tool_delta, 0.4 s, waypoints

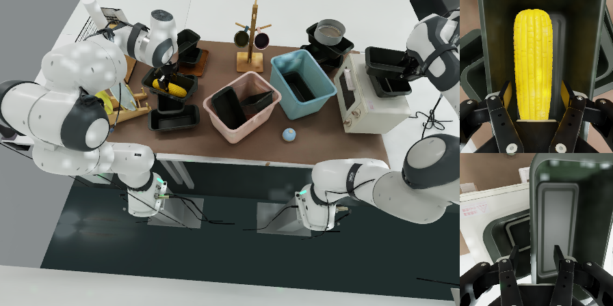R 679 627 647, 7 96 27, 21 -27 94, 51. L -275 782 710, -17 98 5, 40 3 92, 68. Camera 951, 1 91 42, 100 -1 0

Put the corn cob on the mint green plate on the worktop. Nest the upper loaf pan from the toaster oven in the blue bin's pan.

R501496515499501501481 L503500518497500499489
